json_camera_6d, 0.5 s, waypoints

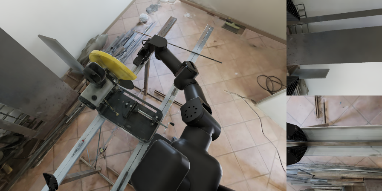R -23 -263 1188, -22 22 95, -82 -57 -6, 8. L -475 367 644, -65 -59 49, 75 -62 25, 105. Camera 1025, 0 -36 -93
{"right": {"position": [-0.023, -0.263, 1.188], "rotation": [-0.532, 0.790, -0.306, -0.817, -0.574, -0.062], "gripper": 0.008}, "left": {"position": [-0.475, 0.367, 0.644], "rotation": [-0.152, -0.526, -0.837, 0.746, -0.616, 0.252], "gripper": 0.105}}

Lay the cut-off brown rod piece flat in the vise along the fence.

{"right": {"position": [-0.001, -0.261, 1.106], "rotation": [-0.572, 0.763, -0.301, -0.779, -0.621, -0.093], "gripper": 0.000}, "left": {"position": [-0.475, 0.367, 0.644], "rotation": [-0.152, -0.526, -0.837, 0.746, -0.616, 0.252], "gripper": 0.105}}
